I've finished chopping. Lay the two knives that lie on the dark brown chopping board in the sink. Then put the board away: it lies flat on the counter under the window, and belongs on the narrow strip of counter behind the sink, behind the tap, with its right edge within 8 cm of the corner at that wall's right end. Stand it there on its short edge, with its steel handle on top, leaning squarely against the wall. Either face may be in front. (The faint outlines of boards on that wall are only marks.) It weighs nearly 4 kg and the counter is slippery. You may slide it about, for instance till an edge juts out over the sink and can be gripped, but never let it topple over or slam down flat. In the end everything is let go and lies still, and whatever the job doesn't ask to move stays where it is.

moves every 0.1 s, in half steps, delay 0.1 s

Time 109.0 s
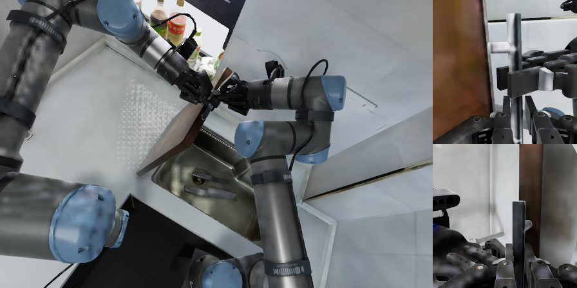C560 R538628354433567533560575471013 L538626344584527454523404487017

L474492511
R504502501 L457488523
R504502501 L449486529
R500500500 L500500500
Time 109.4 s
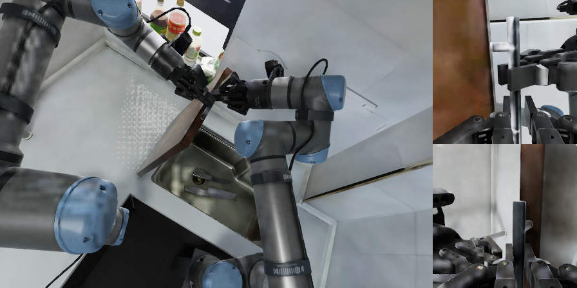C560 R538627354433566533560575471013 L535625346584527454523404486017

R500500500 L500500500500500500500
L497494499
R504504501 L518510490
R503504501 L503504497
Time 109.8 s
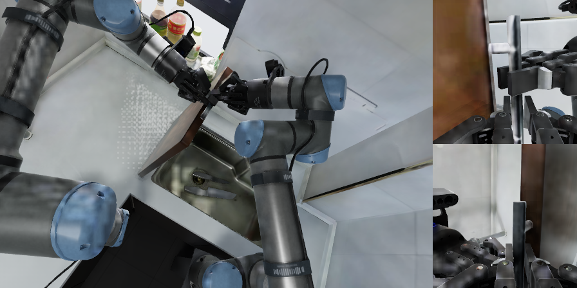C560 R537627354433566533560575471013 L537625345585527454523404485017

R503504501 L505506496
L505504496
L501504496
L499504496
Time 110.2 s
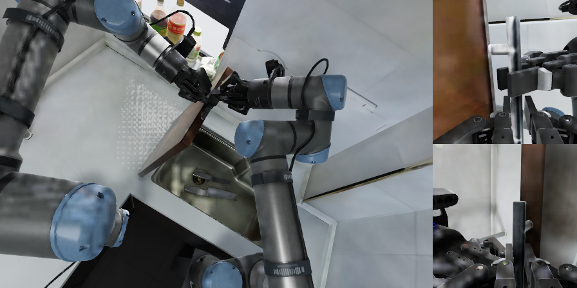C560 R538627354433566533560575471013 L538625345585527454523404486017

L499504496
L499504496
L499504496
L499506496
L499506496
L499506498
L496504501
L494504502
L489502504
L487500506
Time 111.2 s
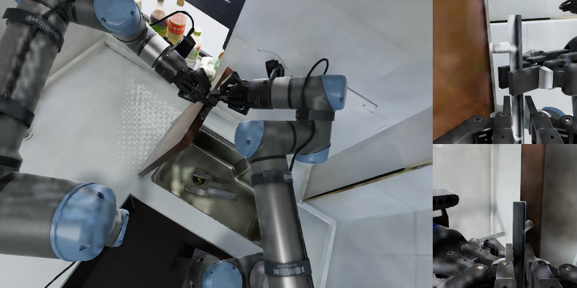C560 R538627354433566533560575471013 L537625345585527454523404486017

L491502505
L496504501
L498504501
L498504501
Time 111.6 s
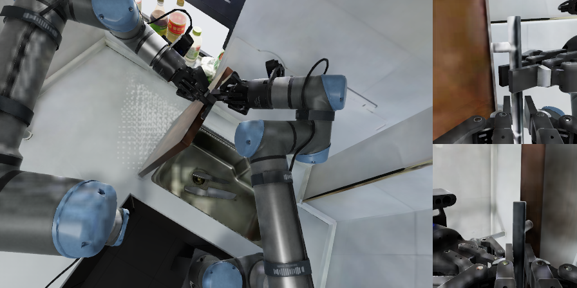C560 R538627354433566533560575471013 L536625346585527454523404486017

L498504501
L498504501
L498504501
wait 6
L496500501
L492498503
L484494508
L476492515
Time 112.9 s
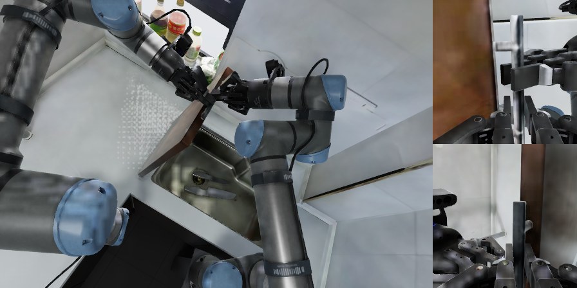C560 R538627354433566533560575471013 L535625346584527454523404486016

L459486523
L450482528
R494502502 L425474541507500514500
R491500505497500499490 L410472551515500531500
